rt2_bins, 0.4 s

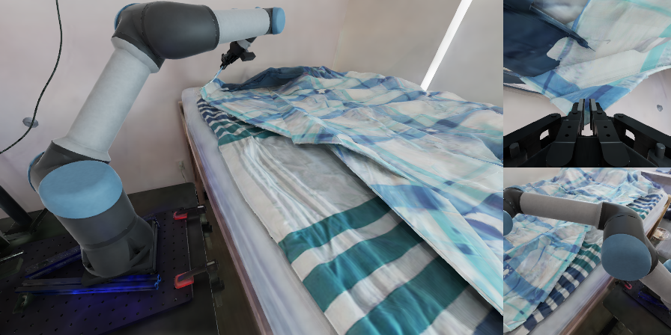R 716 -456 346, 58 46 -67, -61 79 0, 6. Camera -380 -212 466, 77 -29 -57, -34 -94 1

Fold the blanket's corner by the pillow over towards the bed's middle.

0 81 63 74 130 124 128 254
